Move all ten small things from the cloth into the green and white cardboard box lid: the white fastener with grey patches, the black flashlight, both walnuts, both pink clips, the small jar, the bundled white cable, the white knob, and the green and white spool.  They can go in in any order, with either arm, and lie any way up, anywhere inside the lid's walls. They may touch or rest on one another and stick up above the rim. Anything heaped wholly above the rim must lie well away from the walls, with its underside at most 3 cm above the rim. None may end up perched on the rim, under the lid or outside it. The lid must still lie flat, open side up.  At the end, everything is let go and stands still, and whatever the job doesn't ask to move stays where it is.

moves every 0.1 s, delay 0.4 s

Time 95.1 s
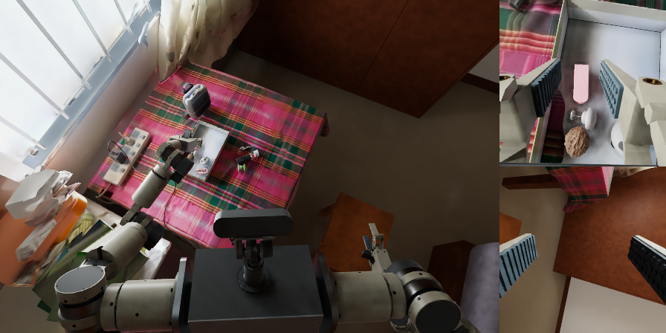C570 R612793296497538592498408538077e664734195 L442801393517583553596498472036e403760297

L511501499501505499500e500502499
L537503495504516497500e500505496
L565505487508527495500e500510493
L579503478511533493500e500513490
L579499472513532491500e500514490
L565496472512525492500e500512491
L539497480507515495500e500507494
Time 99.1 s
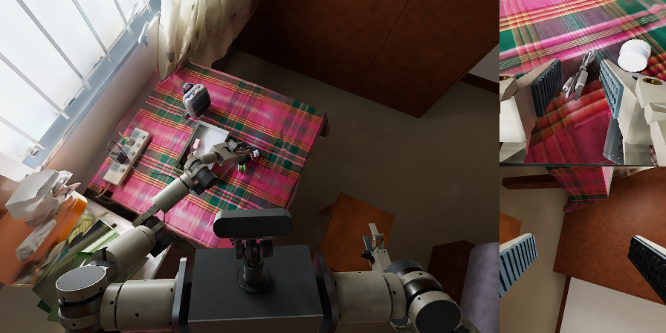C570 R612793296497538592498408538077e664734195 L496812387559565549564500423036e413761295

L502501501
L502501501
L501501502
L501501501
hold
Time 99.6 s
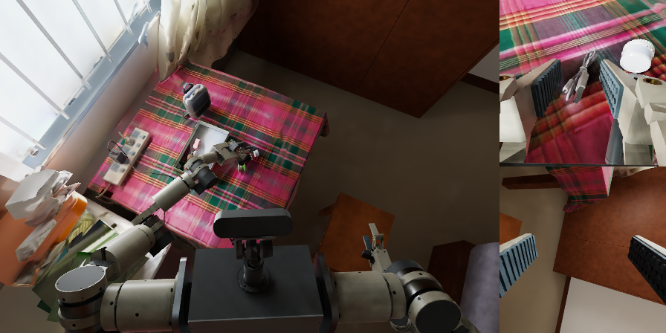C570 R612793296497538592498408538077e664734195 L497813388559565549564500423036e413759296

hold
hold
hold
L500500500500500500464
L500500500500500500464
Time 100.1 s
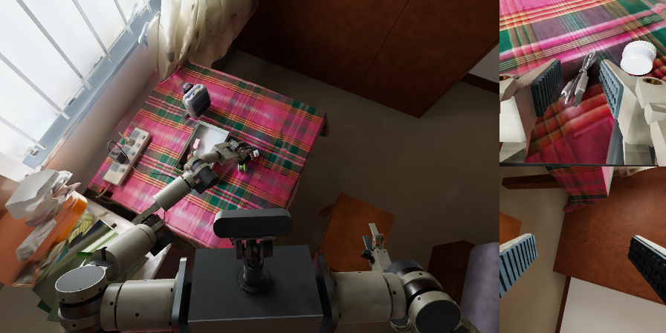C570 R612793296497538592498408538077e664734195 L497813388559564549564500423036e414759296

L500500500500500500476
L500500500500500500490
L500500500500500500490
L500500500500500500490
L500494500
L500488500
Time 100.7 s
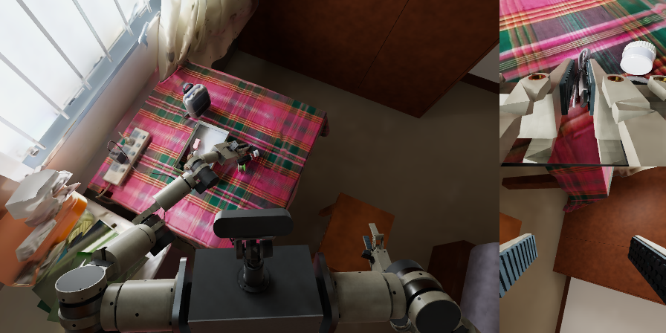C570 R612793296497538592498408538077e664734195 L497813388559564549564500423011e414758296

L500486501
L500486501
L500485500
L500485500
L500486500
L500486500
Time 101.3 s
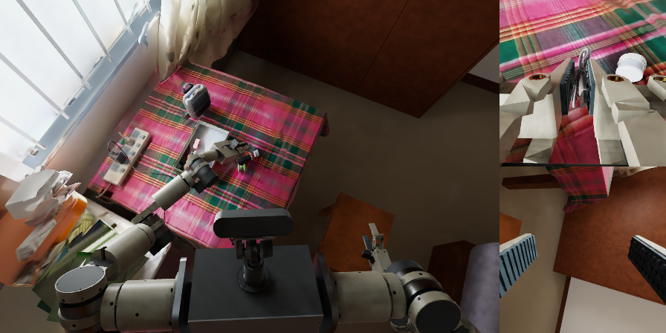C570 R612793296497538592498408538077e664734195 L497809388559565549564500423011e413758297

L500486501
L500486501
L500492500
L500498500
hold
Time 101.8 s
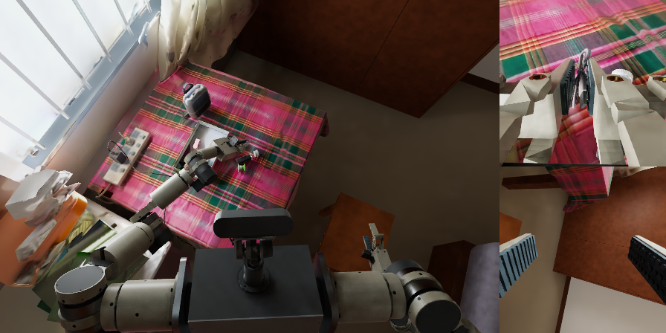C570 R612793296497538592498408538077e664734195 L497801388559565549564500423011e412757298

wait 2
L490501505499497501491e497500500
L463506518497489503491e490500502
L433508531495480505491e483500503
L413507537494474505491e479499504
L410502535495473504491e479498504
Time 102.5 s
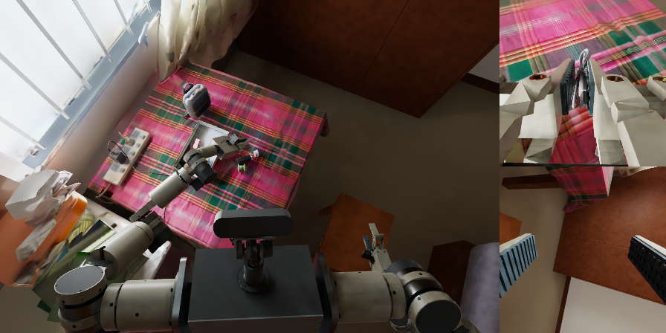C570 R612793296497538592498408538077e664734195 L496798389558565549565500424010e411756299

L419498528497476504491e482498503
L448497516499484502491e488499502
L480498506500494501491e494500500
L496500501
hold
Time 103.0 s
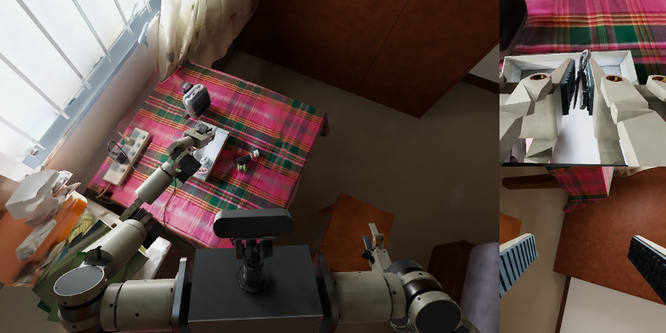C570 R612793296497538592498408538077e664734195 L457801404529574561590500456010e403756300

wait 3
L500504500
L500508500
L500509500
L500509500
L500508500e507505495
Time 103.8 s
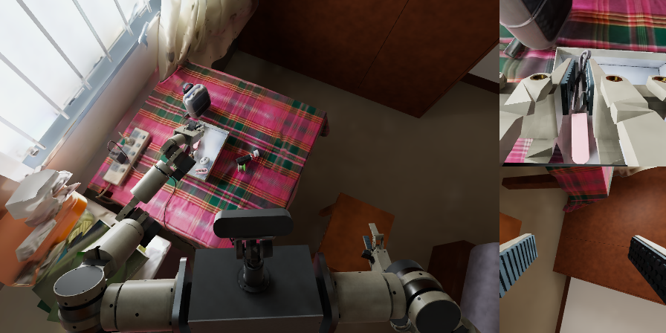C570 R612793296497538592498408538077e664734195 L447801406522574563594501465010e400756300

L501507499e508505495
L502506499
L500505500
L500505500
L500505500
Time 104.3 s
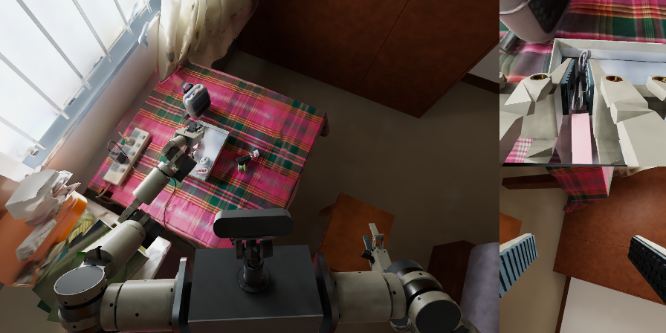C570 R612793296497538592498408538077e664734195 L447805406522574563594502465010e402757299

L500504500
L500504500
L500503500
L500503500
L500503500e505503497
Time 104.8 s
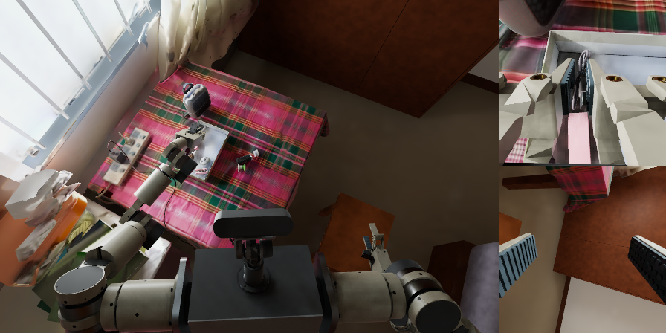C570 R612793296497538592498408538077e664734195 L447808406522574563594501465010e402758298

L500502499e505503497
L501502499
L500503500
L500503500
L500502500
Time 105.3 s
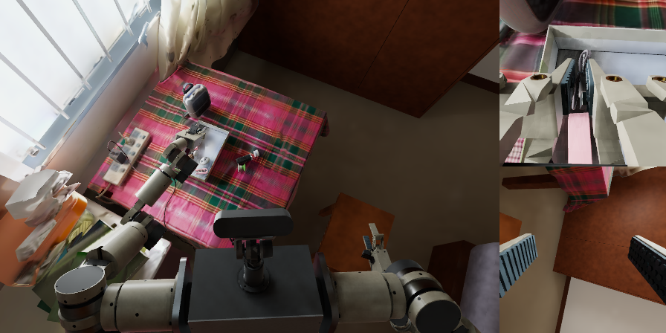C570 R612793296497538592498408538077e664734195 L447809406522574563594502465010e403759298

L500502500
L500503500
L500503500
L500502500
hold
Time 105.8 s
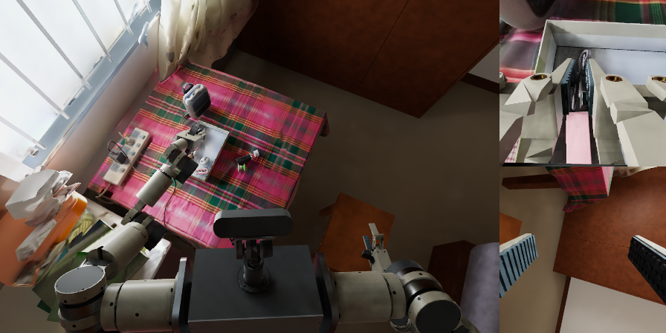C570 R612793296497538592498408538077e664734195 L447811406522574563594502465010e404759297

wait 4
L500501500500500500514
L500501500500500500512
L500500500500500500509
hold
hold
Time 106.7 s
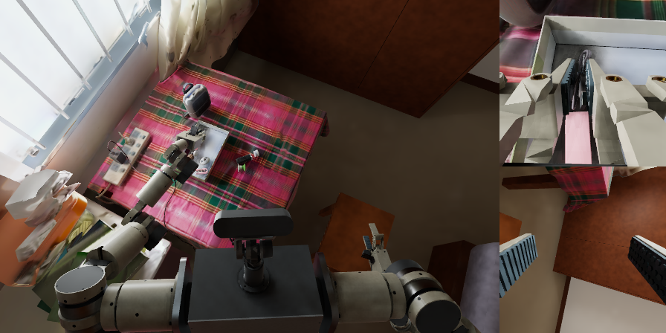C570 R612793296497538592498408538077e664734195 L447812406522574563594501465010e404759297

hold
hold
L500494500
L500488500
L500486500
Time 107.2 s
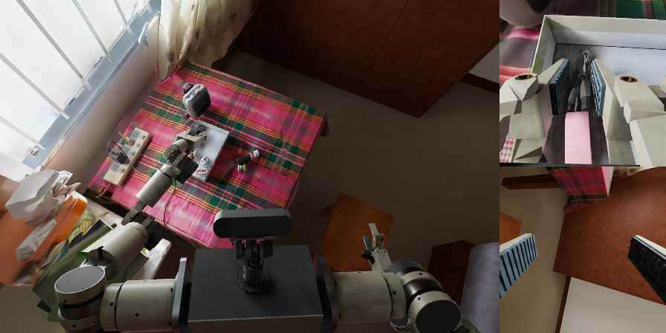C570 R612793296497538592498408538077e664734195 L447812406522574563594501465020e404759297

L500486500
L500488501
L500488501
L500486500
L500486500
L500486500
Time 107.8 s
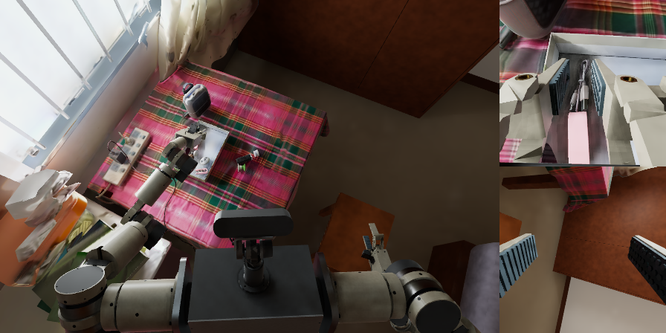C570 R612793296497538592498408538077e664734195 L448806406522574563594501465020e404758298

L500488501
L500494501
hold
hold
hold
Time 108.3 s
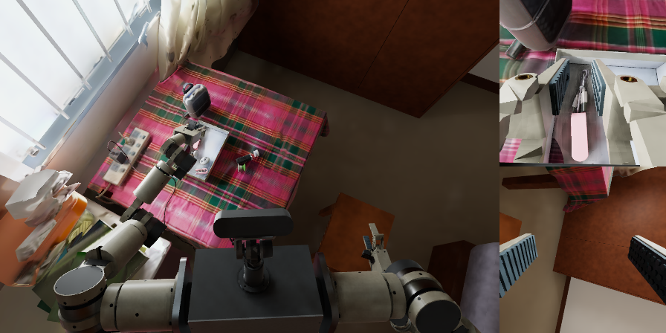C570 R612793296497538592498408538077e664734195 L448799406522574563594501465020e403756299

L513502494500504500500e503501499
L546507479500515502500e511503497
L580511460501527504500e520504494
L598510444502534504500e525505492
L599507436503535503500e526504491
L581503442504529502500e522503492
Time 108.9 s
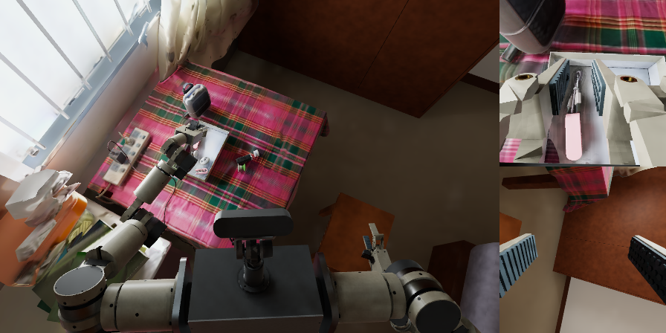C570 R612793296497538592498408538077e664734195 L453799404526574561591502459020e405756299

L550500461503518500500e514502494
L519500484501507500500e506501497
L504500497
hold
hold
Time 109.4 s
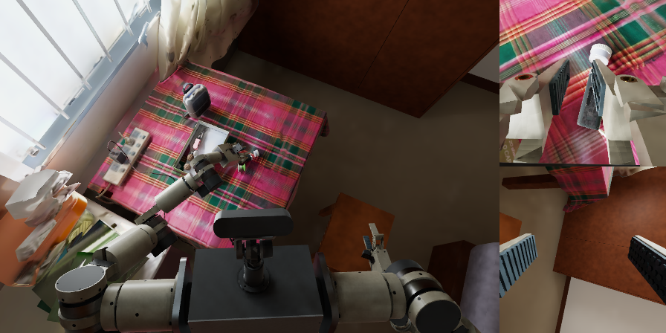C570 R612793296497538592498408538077e664734195 L499802377551574543555510417020e416758296

hold
L502504502500502500525
L505508505500503500525
L505507505500502500517
L505506503
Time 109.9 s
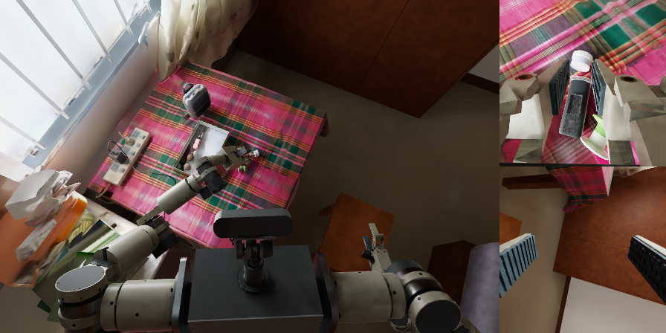C570 R612793296497538592498408538077e664734195 L502802375553574542552510415020e418758296

L505506503
L504506503
L504505503e501493504
L504505503e501493505
L503505503
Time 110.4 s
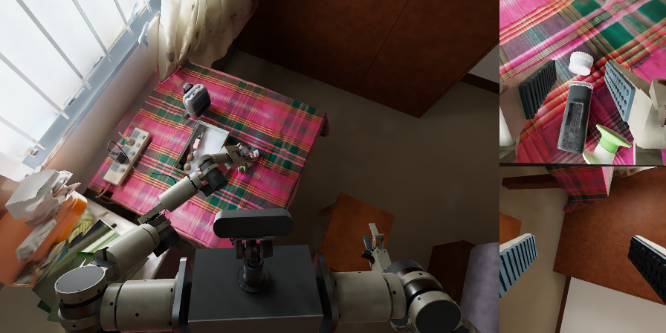C570 R612793296497538592498408538077e664734195 L504806377554574540550510414045e419756297

L503504502
L503503502
L503503502
L502503502
L502503501
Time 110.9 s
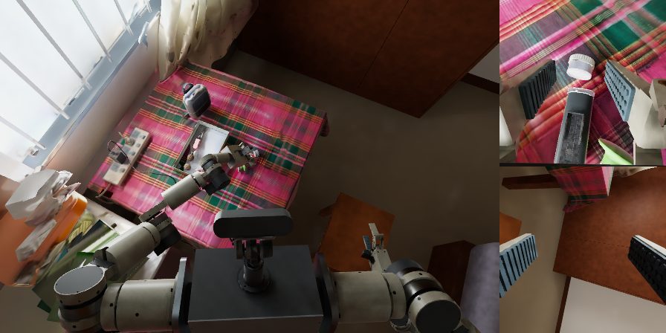C570 R612793296497538592498408538077e664734195 L506809378554574540550510414045e421753298

L502502501
L502502501
L502502501
L501501501
L501501501
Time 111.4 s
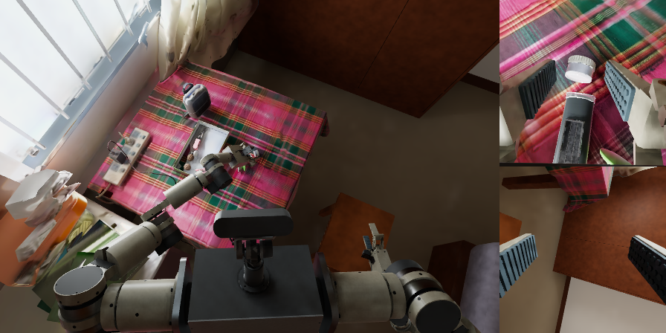C570 R612793296497538592498408538077e664734195 L508811379554574540550510414045e423751298

L501502501
L502502501
L502501501
L501501501
L501501501
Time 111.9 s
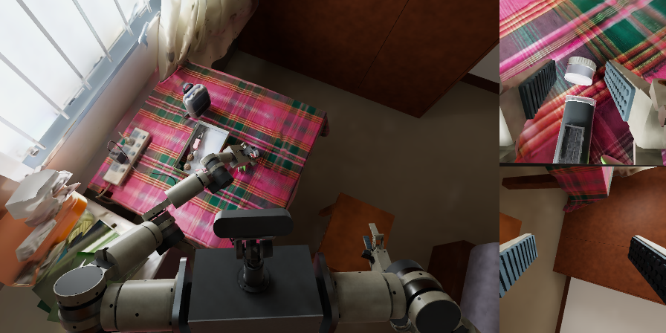C570 R612793296497538592498408538077e664734195 L508811380554574540550511414045e424750298

L501501501
L502502501
L502502501
hold
hold
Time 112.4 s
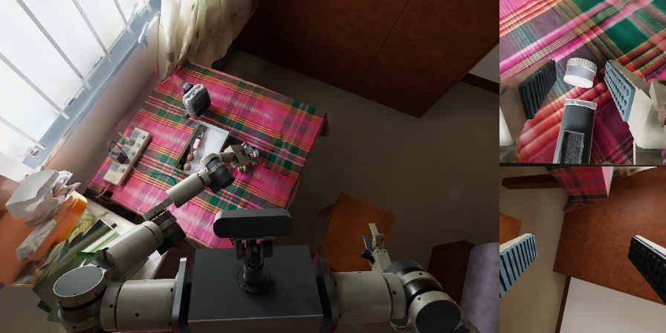C570 R612793296497538592498408538077e664734195 L509812380554574540550510414045e425749298

hold
hold
L500500500500500500460
L500500500500500500460
L500500500500500500466
L500500500500500500473
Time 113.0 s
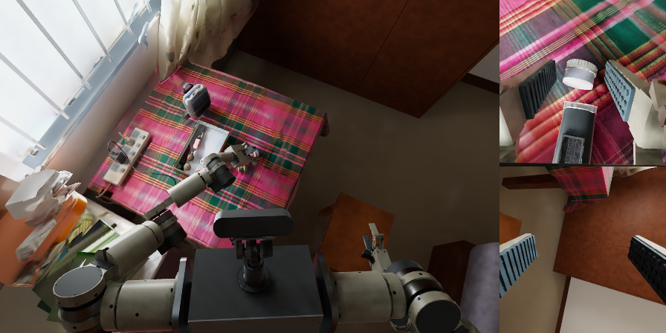C570 R612793296497538592498408538077e664734195 L509813381554574540550511414045e426748298

L500500500500500500472
L500500500500500500472
L500494500
L500488500
L499486500
L499486500
L500486501
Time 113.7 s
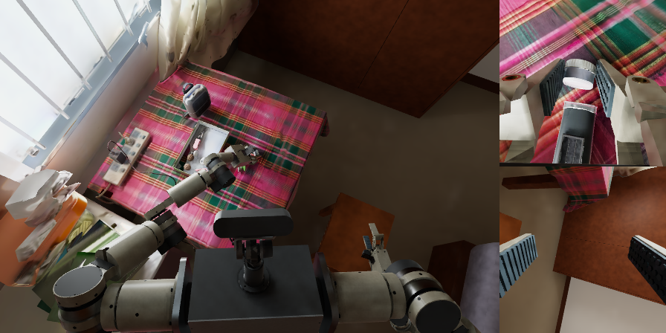C570 R612793296497538592498408538077e664734195 L510812380554574540550510414029e426748299

L500486501
L500491500
L500491500
L500488500
L500486500
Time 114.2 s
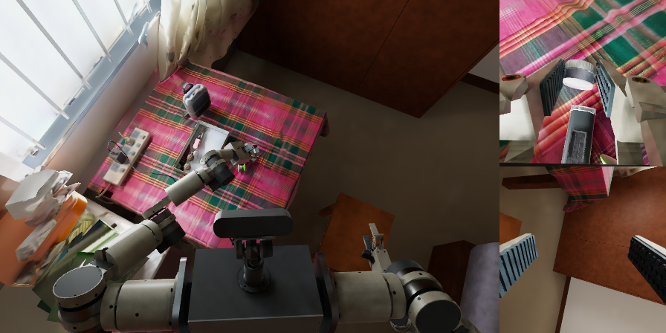C570 R612793296497538592498408538077e664734195 L509805380554574540549511414029e425747299

L500486500
L500486501
L500486501
L500490500
L500496500
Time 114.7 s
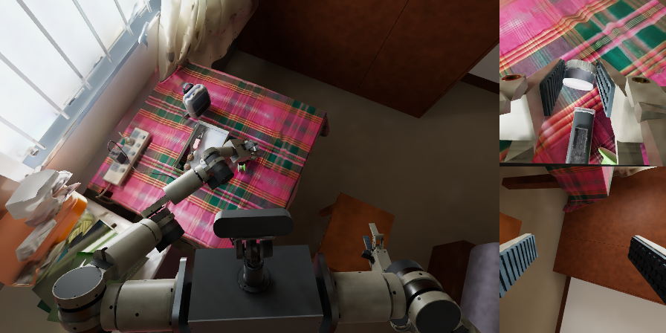C570 R612793296497538592498408538077e664734195 L510799380554574540549511414029e424746300

hold
hold
hold
L486504510499496500490e494503501
L450512533499485500490e480510503
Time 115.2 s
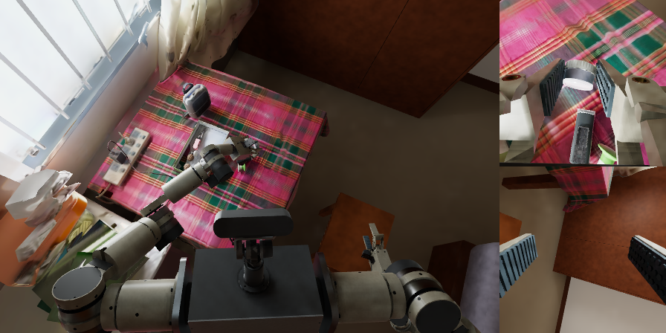C570 R612793296497538592498408538077e664734195 L510794380554574540549511414029e423745301

L411518553499473500490e465518503
L389518558499468500490e458520502
L392512549501471500490e461516500
L427506529502481501490e474511499
L471503510500493501490e490504499
L495501501
hold
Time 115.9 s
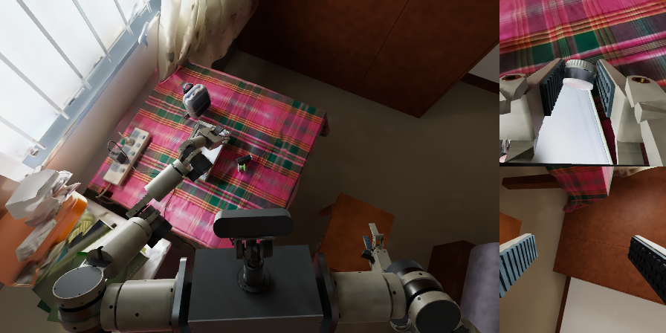C570 R612793296497538592498408538077e664734195 L470800402534574558580509440029e410751302

hold
hold
L500504500
L500508500
L500509500
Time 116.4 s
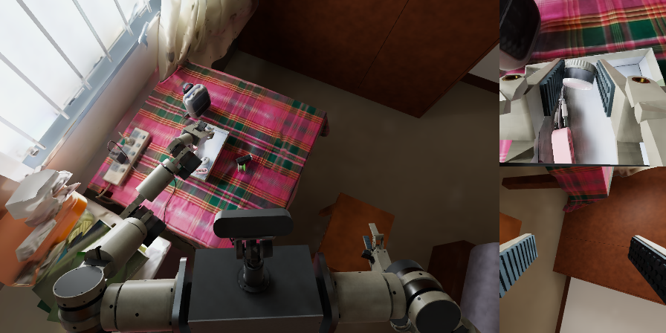C570 R612793296497538592498408538077e664734195 L457801406527574561586510450029e404753301

L500507500
L500506500
L500506500
L500506500e505505496
L500505500e505505496
L501505499
